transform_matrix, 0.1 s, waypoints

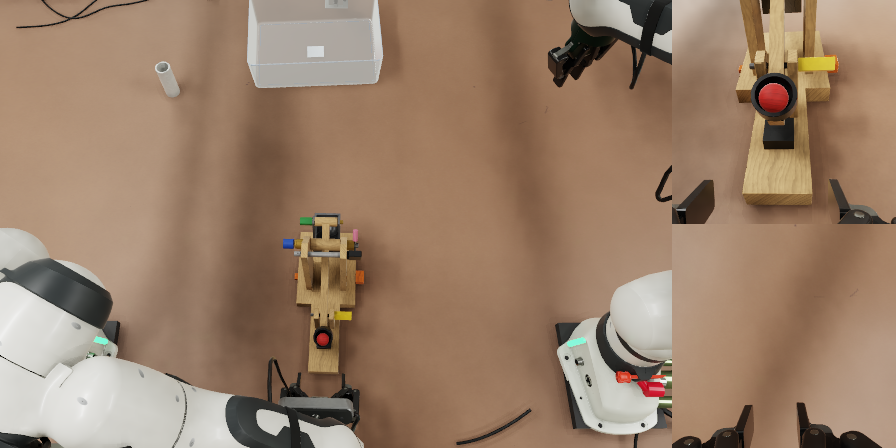R 445 -433 332, 0 0 -100, 44 -90 0, 35. L -56 25 60, 79 -2 -62, -3 -100 -1, 81. Camera -239 -15 1154, 42 1 -91, 0 -100 -1
right matrix: 0.899 0.438 0.001 0.445 0.438 -0.899 -0.001 -0.433 0.000 0.002 -1.000 0.332; gripper: 0.035
left matrix: 0.617 -0.027 0.786 -0.056 -0.021 -1.000 -0.018 0.025 0.786 -0.005 -0.618 0.060; gripper: 0.081

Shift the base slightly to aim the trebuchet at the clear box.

right matrix: 0.896 0.444 -0.008 0.445 0.444 -0.896 -0.004 -0.433 -0.009 0.000 -1.000 0.331; gripper: 0.036
left matrix: 0.641 -0.024 0.767 -0.057 -0.014 -1.000 -0.020 0.024 0.767 0.002 -0.641 0.045; gripper: 0.080
